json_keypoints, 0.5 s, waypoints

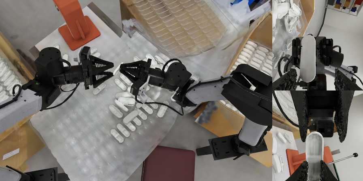R 316 -9 183, 43 90 5, 28 -18 94, 18. L 307 36 205, 7 -98 -20, 25 -18 95, 48. Camera -1 0 830, 33 -6 -94, -17 -99 0
{"right": {"points": [264.2, -117.3, 176.8, 310.3, -5.6, 164.9, 320.8, -12.5, 200.5]}, "left": {"points": [298.4, 153.2, 229.6, 315.0, 29.8, 237.4, 298.4, 42.1, 173.0]}}

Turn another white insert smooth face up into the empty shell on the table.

{"right": {"points": [264.1, -117.5, 176.0, 310.8, -6.2, 165.4, 320.3, -12.2, 197.0]}, "left": {"points": [302.1, 140.9, 216.3, 316.7, 17.0, 222.4, 298.6, 30.9, 157.3]}}
